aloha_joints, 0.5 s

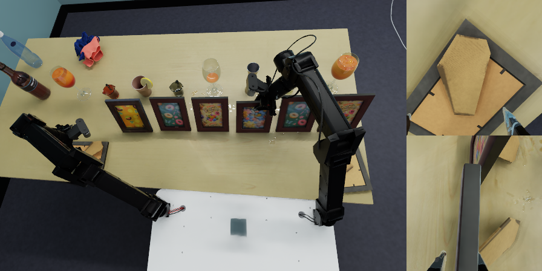R joints 19 125 124 -86 -41 -65, 370 -58 167, -19 64 -74, 97 0 -25, 22. L joints 59 129 125 -88 6 112, 234 655 102, 6 -7 -100, -79 -61 0, 77. Camera -14 11 943, 33 14 -93, 5 -99 -13
[1.036, 2.244, 2.174, -1.535, 0.106, 1.948, 0.88, 0.336, 2.175, 2.164, -1.500, -0.714, -1.135, 0.25]

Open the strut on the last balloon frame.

[1.035, 2.275, 2.001, -1.355, 0.110, 1.948, 0.87, 0.327, 2.213, 2.338, -1.574, -0.724, -1.148, 0.59]
